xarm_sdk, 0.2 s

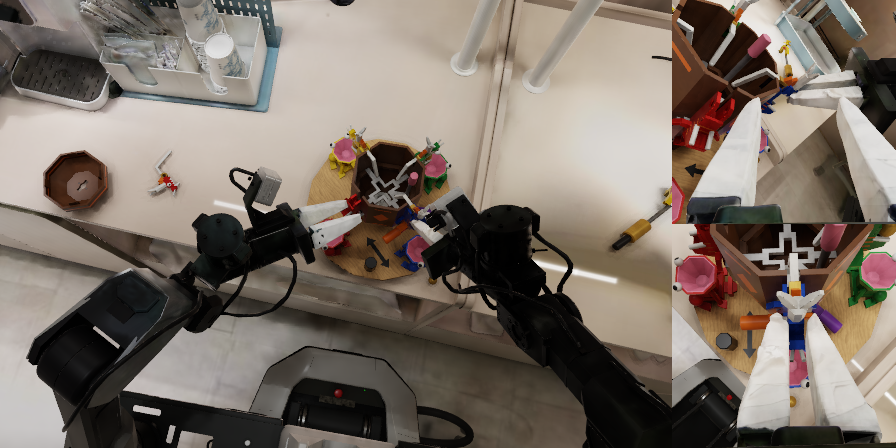R 406 -70 180, 53 52 -66, 70 -71 0, 10. L 385 51 222, 54 -84 -9, -56 -44 71, 50. Camera 164 24 935, 27 5 -96, 17 -99 0
right.set_servo_cartesian([405.7, -70.2, 180.1, -179.7, -48.3, 44.2])
right.set_gripper_position(83)
left.set_servo_cartesian([385.2, 51.1, 222.1, 97.4, -44.5, 27.7])
left.set_gripper_position(431)

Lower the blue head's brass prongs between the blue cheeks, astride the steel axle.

right.set_servo_cartesian([405.6, -70.0, 175.1, -179.7, -48.3, 44.2])
right.set_gripper_position(0)
left.set_servo_cartesian([385.1, 51.0, 222.3, 97.4, -44.5, 27.6])
left.set_gripper_position(433)
